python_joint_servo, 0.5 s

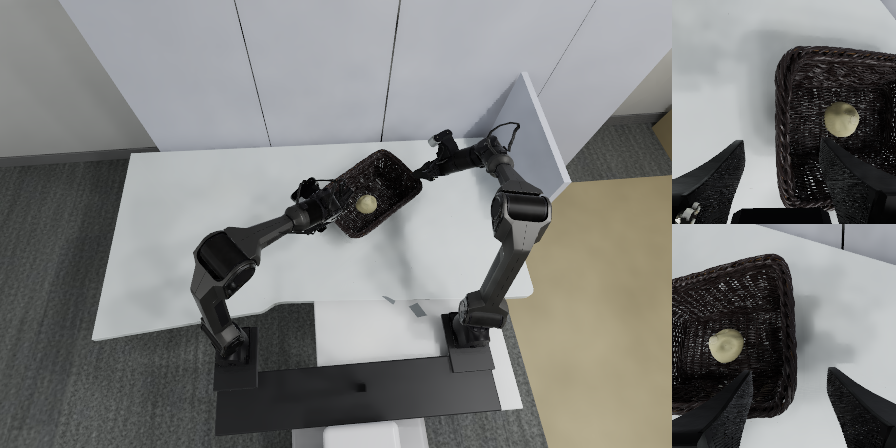R joints -10 111 -78 46 53 -68, 444 -255 141, 34 54 -77, 55 -78 -29, 60. L joints -50 103 -72 23 47 -99, 313 36 154, 41 -6 -91, 54 -78 30, 59. Camera -195 48 1072, 46 -3 -89, -7 -100 -1
right.servo_j([-0.179, 1.934, -1.356, 0.807, 0.925, -1.180])
right.gripper.move(0.060)
left.servo_j([-0.880, 1.790, -1.264, 0.408, 0.829, -1.726])
left.gripper.move(0.059)

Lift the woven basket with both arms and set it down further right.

finish()
